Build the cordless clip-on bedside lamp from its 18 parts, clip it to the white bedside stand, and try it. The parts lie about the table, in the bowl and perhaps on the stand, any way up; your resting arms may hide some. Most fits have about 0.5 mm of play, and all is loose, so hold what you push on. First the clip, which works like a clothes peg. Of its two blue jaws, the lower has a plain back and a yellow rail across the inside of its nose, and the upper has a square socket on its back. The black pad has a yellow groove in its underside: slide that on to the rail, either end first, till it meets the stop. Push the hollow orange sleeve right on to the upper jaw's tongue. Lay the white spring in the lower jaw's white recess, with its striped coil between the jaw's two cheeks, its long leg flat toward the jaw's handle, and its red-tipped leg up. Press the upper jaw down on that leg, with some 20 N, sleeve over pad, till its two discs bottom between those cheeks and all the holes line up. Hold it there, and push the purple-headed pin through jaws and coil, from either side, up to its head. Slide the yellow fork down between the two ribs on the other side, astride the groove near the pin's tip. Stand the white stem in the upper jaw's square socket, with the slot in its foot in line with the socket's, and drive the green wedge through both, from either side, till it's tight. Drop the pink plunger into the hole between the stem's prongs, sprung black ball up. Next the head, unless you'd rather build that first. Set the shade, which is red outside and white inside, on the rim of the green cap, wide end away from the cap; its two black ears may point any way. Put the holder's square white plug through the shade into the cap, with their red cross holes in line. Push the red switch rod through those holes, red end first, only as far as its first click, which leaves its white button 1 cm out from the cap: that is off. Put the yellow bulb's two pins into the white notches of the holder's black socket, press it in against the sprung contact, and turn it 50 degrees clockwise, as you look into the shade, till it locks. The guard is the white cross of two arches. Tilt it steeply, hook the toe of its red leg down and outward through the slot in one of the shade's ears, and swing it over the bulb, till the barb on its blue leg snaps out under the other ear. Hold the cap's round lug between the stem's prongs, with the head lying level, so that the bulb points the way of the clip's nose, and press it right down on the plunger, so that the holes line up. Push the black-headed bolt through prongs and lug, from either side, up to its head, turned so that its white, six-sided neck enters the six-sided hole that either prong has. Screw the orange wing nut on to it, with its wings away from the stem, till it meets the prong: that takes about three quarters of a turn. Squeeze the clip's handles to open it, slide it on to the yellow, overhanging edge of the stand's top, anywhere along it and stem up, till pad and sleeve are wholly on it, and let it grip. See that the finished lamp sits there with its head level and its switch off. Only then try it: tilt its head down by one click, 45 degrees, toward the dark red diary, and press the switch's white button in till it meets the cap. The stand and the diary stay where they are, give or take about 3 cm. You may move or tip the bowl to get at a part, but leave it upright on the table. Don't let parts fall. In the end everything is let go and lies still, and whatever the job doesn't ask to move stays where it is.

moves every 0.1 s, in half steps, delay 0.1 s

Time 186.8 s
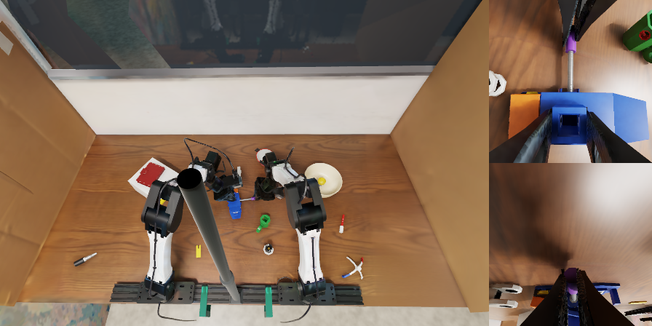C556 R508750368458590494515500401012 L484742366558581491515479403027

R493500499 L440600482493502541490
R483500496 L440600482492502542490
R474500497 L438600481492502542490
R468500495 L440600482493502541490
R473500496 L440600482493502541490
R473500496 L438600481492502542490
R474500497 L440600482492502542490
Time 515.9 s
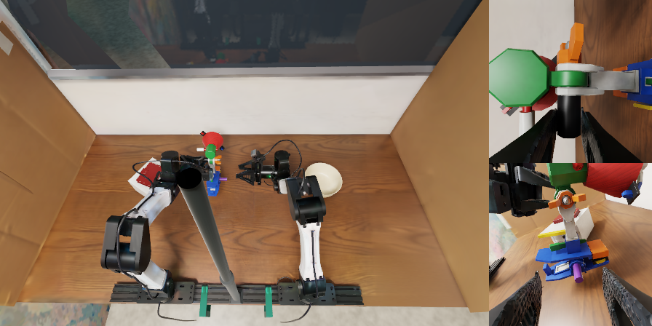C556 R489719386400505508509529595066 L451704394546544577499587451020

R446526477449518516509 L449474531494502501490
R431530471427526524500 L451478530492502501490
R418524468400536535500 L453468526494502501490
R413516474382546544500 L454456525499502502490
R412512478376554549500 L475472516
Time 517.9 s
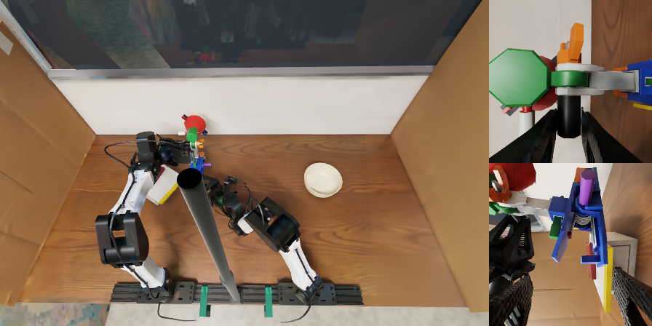C556 R452715373430499572499600500075 L437692402545545577500586449020

R497512503
R497506500
hold
hold
hold
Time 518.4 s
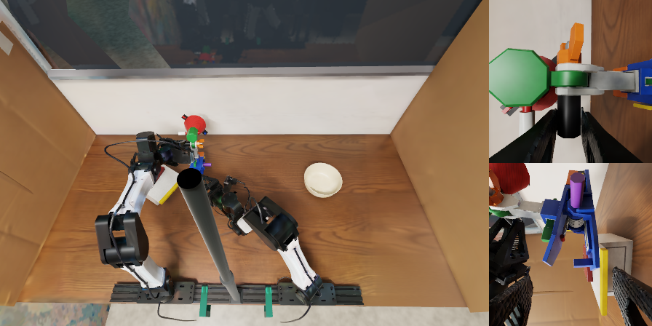C556 R452717374431501572500600499075 L437692402545545577500586449020

hold
R481498508500496500500
R467498515
R470498512502494501500
R472500509502494501500
R475502508500494500500
R475502508
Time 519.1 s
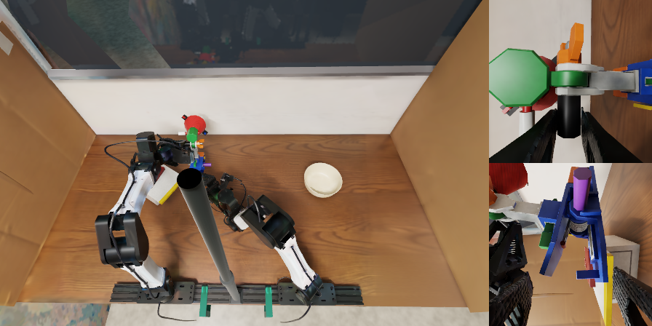C556 R448717378431500572499600499075 L437692402545546577500586449020

R478500505499494502500
R479500504499494502500
R479502504
R479502504
R481502505
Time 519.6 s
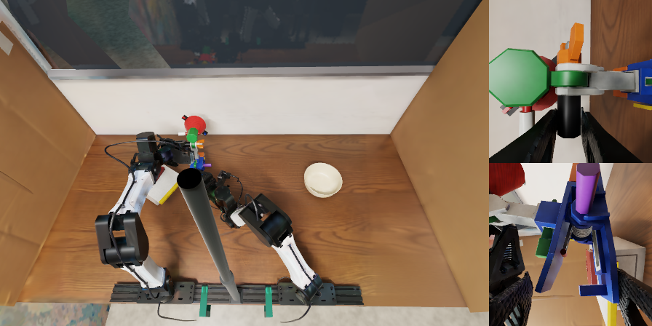C556 R445717381431500572499600499075 L437692402545546577500586449020

R484502500
R488502496
R491502492
R491502492
R491504492
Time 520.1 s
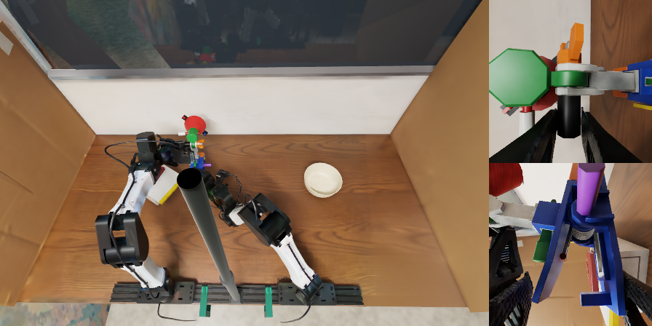C556 R444717382430500572499600499075 L437692402545546577500586449020

R492502494
R497502495
hold
hold
hold
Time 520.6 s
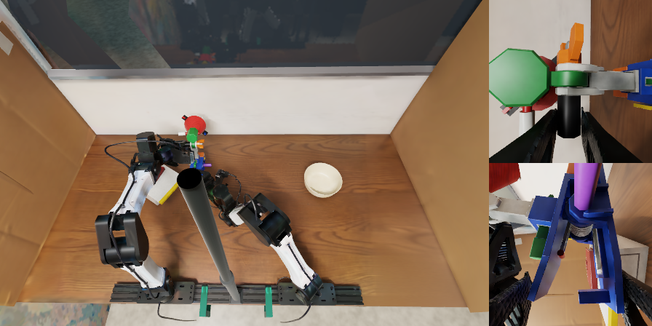C556 R443717381429500570499600499075 L437692402545546577500586449020

hold
R501502498501502498490 L498500499
R501502498500502497490 L498502499
R503502500500502497488
R501502498501502498493 L500498497503500500490
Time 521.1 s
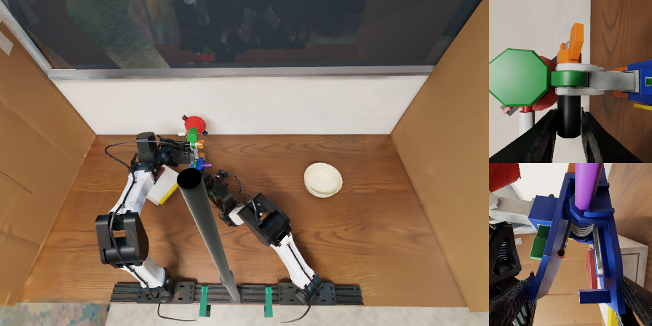C556 R443717381429501570499600498062 L437693402545546577500586449020

R501500498502502501492 L501496493508500499490
R501502498500500500493 L500496487513500500490
R500504497500500500492 L499494482514500501490
R500504497502500501494 L499494479514500501490
R500506497502500501492 L500494477516500500490
